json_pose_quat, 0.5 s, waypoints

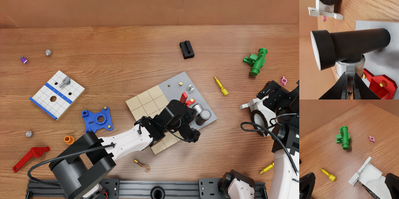R 286 -384 260, 74 -35 -58, -53 -83 -18, 94. L 269 -131 113, 42 -73 -54, -25 48 -84, 9. Camera 25 33 888, 36 0 -93, 0 -100 0
{"right": {"position": [0.286, -0.384, 0.260], "rotation": [0.049, 0.840, -0.291, 0.454], "gripper": 0.094}, "left": {"position": [0.269, -0.131, 0.113], "rotation": [0.127, -0.218, 0.850, -0.462], "gripper": 0.009}}

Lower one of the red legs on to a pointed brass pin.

{"left": {"position": [0.273, -0.128, 0.113], "rotation": [0.125, -0.223, 0.849, -0.463], "gripper": 0.031}}
